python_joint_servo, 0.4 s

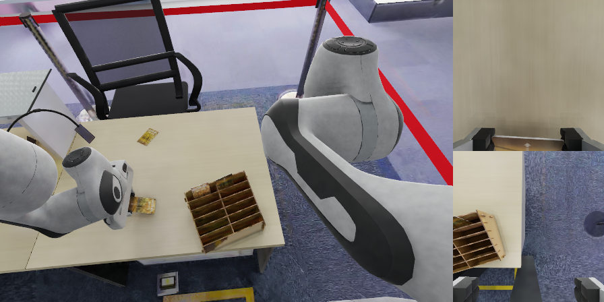R joints -1 -40 1 -153 -1 114 45, 336 -253 309, 1 -2 -100, 0 -100 2, 78. L joints 6 8 -5 -157 -15 164 -30, 395 259 43, 1 -8 -100, 100 0 1, 53. Camera 34 -61 777, 59 -2 -81, -9 -100 -4
right.servo_j([-0.013, -0.699, 0.010, -2.674, -0.009, 1.989, 0.778])
right.gripper.move(0.078)
left.servo_j([0.098, 0.139, -0.087, -2.732, -0.265, 2.870, -0.515])
left.gripper.move(0.053)

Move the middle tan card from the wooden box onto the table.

left.servo_j([-0.026, 0.228, 0.045, -2.725, -0.060, 2.953, -0.706])
left.gripper.move(0.050)
